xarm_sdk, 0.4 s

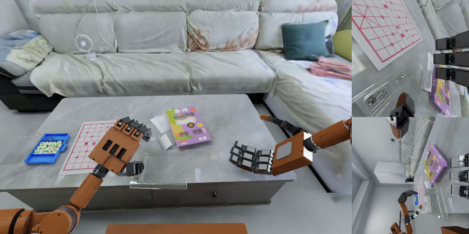R 540 -312 206, 58 68 45, 43 -72 54, 114, tips -128 -30 147, -226 -162 112, -204 -195 108, -176 -221 95. L 501 154 97, 25 2 -97, 92 30 25, 77, tips -131 50 136, -171 140 127, -144 167 127, -119 192 115. Base. Camera 88 1 681, 74 0 -67, -1 -100 0
right.set_servo_cartesian([540.0, -312.2, 205.6, 50.0, -45.0, 170.4])
right.set_gripper_position(850)
right.move_thumb(-128.0, -30.2, 147.4)
right.move_index(-225.7, -161.9, 111.6)
right.move_middle(-203.5, -194.8, 108.2)
right.move_ring(-175.6, -220.6, 95.5)
left.set_servo_cartesian([501.4, 154.4, 97.5, 165.8, 3.5, 107.3])
left.set_gripper_position(542)
left.move_thumb(-131.3, 50.2, 136.3)
left.move_index(-170.9, 140.4, 127.0)
left.move_middle(-144.1, 166.7, 126.6)
left.move_ring(-118.9, 192.4, 115.3)
base.move(0.0, 0.0, 0.0)

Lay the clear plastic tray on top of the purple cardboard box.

right.set_servo_cartesian([539.9, -312.2, 205.3, 50.0, -45.0, 170.5])
right.move_thumb(-128.2, -30.3, 147.3)
right.move_index(-225.4, -161.7, 111.9)
right.move_middle(-202.9, -194.4, 108.8)
right.move_ring(-175.8, -220.7, 95.4)
left.set_servo_cartesian([474.2, 111.2, 93.0, 165.3, 3.0, 105.9])
left.set_gripper_position(291)
left.move_thumb(-132.4, 60.7, 128.1)
left.move_index(-136.5, 109.2, 128.3)
left.move_middle(-110.9, 134.3, 127.4)
left.move_ring(-87.6, 159.7, 116.1)
base.move(0.1, 0.0, 0.0)
